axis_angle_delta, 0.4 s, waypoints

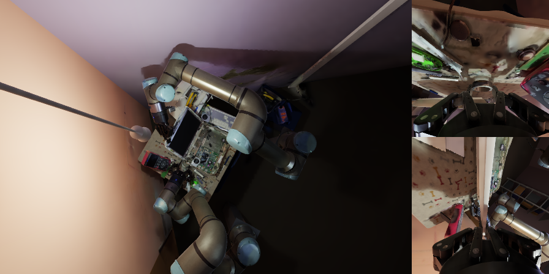R 624 21 207, -58 65 -50, -74 -16 65, 8. L 495 95 30, 3 -76 -65, 100 5 0, 55. Camera 413 -6 1375, 4 -7 -100, -88 -48 0

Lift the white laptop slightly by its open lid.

right position: 0.0 0.0 0.0; rotation: 0.80 0.40 0.45 0.1; gripper: 0.0
left position: -0.1 -1.9 -1.0; rotation: 0.56 -0.76 0.34 0.1; gripper: 1.6
